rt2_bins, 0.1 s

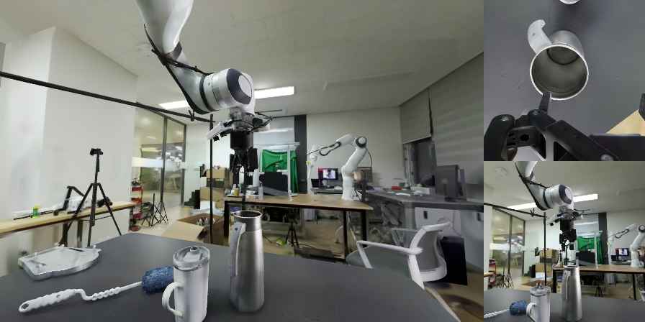R 670 -59 310, -2 -2 -100, 63 77 -2, 88. Camera 190 -279 344, 91 42 8, 42 -91 1

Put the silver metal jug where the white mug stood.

1 128 128 128 128 128 128 0
